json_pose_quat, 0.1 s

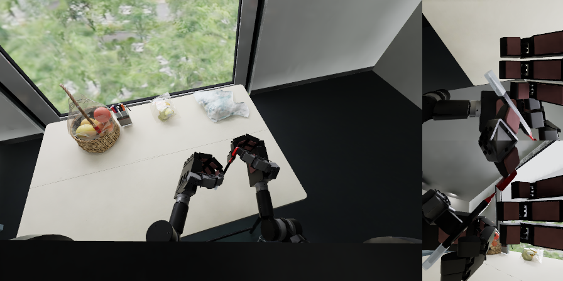R 530 -70 251, 43 16 89, 71 55 -44, 7, tips -20 94 158, -22 112 141, -38 116 104, -36 136 81. L 464 -27 162, 43 -79 44, -66 5 75, 7, tips -18 -100 155, -23 -117 136, -38 -122 102, -39 -140 76. Base. Camera 113 3 863, 59 2 -81, 1 -100 -1
{"right": {"position": [0.530, -0.070, 0.251], "rotation": [0.866, -0.173, 0.160, -0.441], "gripper": 0.007, "thumb": [-0.020, 0.094, 0.158], "index": [-0.022, 0.112, 0.141], "middle": [-0.038, 0.116, 0.104], "ring": [-0.036, 0.136, 0.081]}, "left": {"position": [0.464, -0.027, 0.162], "rotation": [0.726, 0.530, -0.026, 0.437], "gripper": 0.007, "thumb": [-0.018, -0.100, 0.155], "index": [-0.023, -0.117, 0.136], "middle": [-0.038, -0.122, 0.102], "ring": [-0.039, -0.140, 0.076]}, "base": [0.000, 0.000, 0.000]}

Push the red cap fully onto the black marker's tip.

{"right": {"position": [0.527, -0.067, 0.247], "rotation": [0.866, -0.172, 0.159, -0.442], "gripper": 0.006, "thumb": [-0.020, 0.094, 0.157], "index": [-0.021, 0.112, 0.141], "middle": [-0.038, 0.115, 0.103], "ring": [-0.036, 0.136, 0.080]}, "left": {"gripper": 0.006, "index": [-0.022, -0.118, 0.137], "middle": [-0.037, -0.123, 0.102]}}
